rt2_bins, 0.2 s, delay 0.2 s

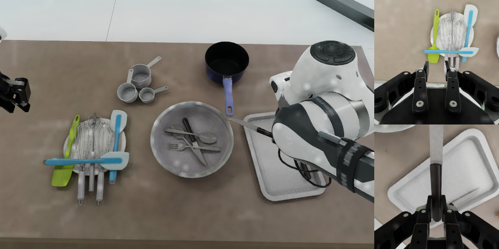R 434 -264 142, -2 -6 -100, 90 -44 1, 17. L 417 395 311, 0 0 -100, 7 -100 0, 33. Camera 143 -4 790, 45 1 -89, 3 -100 0

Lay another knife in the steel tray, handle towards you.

0 120 110 120 128 128 80 255 128 128 128 128 128 128 158
